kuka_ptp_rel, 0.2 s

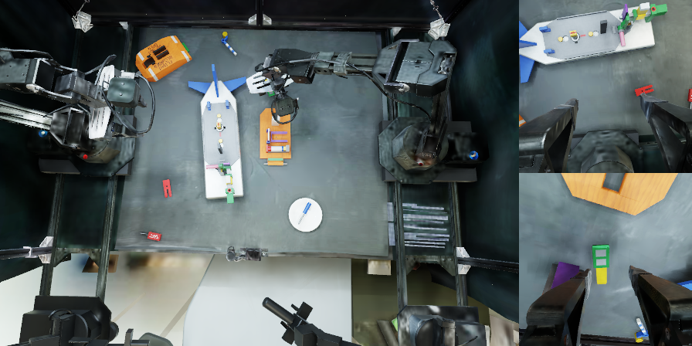R joints -22 26 4 -6 53 -127, 189 -35 42, 12 8 -99, -35 94 3, 38. L joints -4 -47 36 0 73 -2, -5 263 274, -3 -48 -88, -100 3 2, 63. Camera -248 -16 963, 18 0 -98, 3 -100 0

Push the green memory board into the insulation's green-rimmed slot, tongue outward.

R: PTP_REL {A1 0.05, A2 0.77, A3 0.01, A4 -0.29, A5 -0.63, A6 0.08}
R: GRIP(38.5)
L: GRIP(64.2)
